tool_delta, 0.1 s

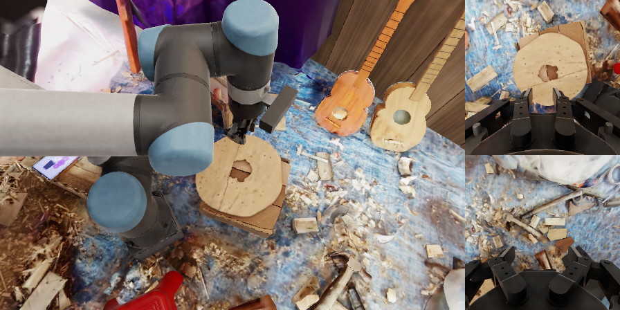R 299 442 -135, 2 100 -1, -20 -1 -98, 85. L 34 522 311, 3 100 1, -56 2 -82, 34. Camera 864, 0 90 43, 100 -1 0

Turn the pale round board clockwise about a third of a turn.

R500500500 L499515575500503543495
